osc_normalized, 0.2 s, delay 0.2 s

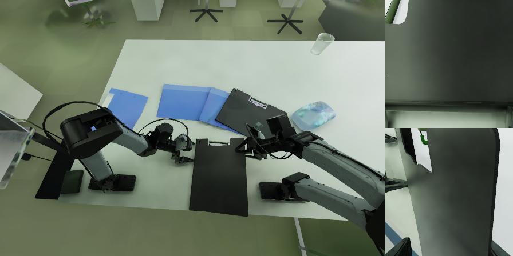R 144 -187 88, 0 74 -67, -9 -67 -74, 49. L 159 28 13, -3 -86 -51, -100 3 1, 82. Camera -85 -1 727, 46 4 -89, 5 -100 -2

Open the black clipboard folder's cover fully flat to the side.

[0.003, 0.000, 0.000, -0.005, -0.002, 0.003, -0.01, 0.001, -0.001, -0.002, 0.000, 0.000, 0.000, -0.68]
